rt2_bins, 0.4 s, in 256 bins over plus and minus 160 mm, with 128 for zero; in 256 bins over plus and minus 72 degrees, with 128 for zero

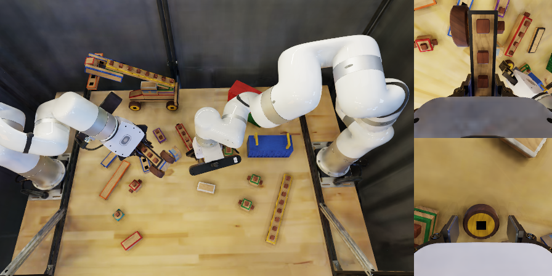R 43 -62 22, 1 1 -100, -24 97 1, 69. L 8 140 194, 0 -42 -91, 71 -64 30, 31. Camera -350 -63 988, 44 0 -90, -4 -100 -2

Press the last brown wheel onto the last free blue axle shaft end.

0 129 128 125 127 128 128 140 128 128 128 128 128 128 200
